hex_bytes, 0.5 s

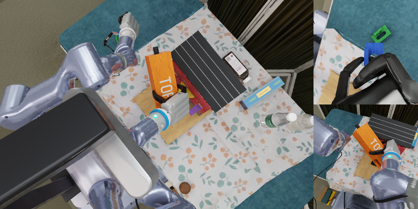R 31 779 174, -39 44 81, 92 25 31, 76, tips -36 50 130, -36 141 138, -33 84 80, -50 84 71, -68 90 65. L -148 956 454, -21 96 -16, 39 24 89, 8, tips 46 75 126, 49 109 132, 39 83 80, 54 85 69, 70 91 59. Camera 1108, 0 99 16, 100 0 0

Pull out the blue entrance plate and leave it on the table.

800800800800800800B28800800800800800800800800800800800800800800800884A469996D49FA9B6FFF800800800800800800800800800800800800800800800
